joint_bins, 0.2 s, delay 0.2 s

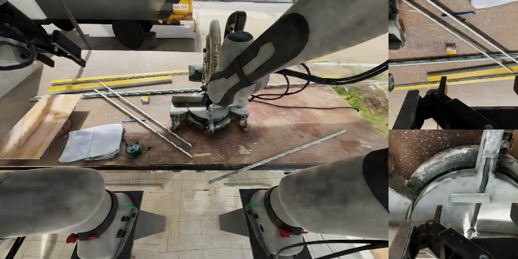R joints 6 -6 17 -152 -4 157 19, 436 -125 145, 20 3 -98, -13 99 0, 88. L joints 4 -63 7 -159 2 126 8, 352 365 410, 50 1 -87, -1 100 1, 88. Camera -40 -2 611, 59 -2 -81, -2 -100 1

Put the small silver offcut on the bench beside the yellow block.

127 128 129 128 128 128 128 254 128 128 128 128 128 128 128 255
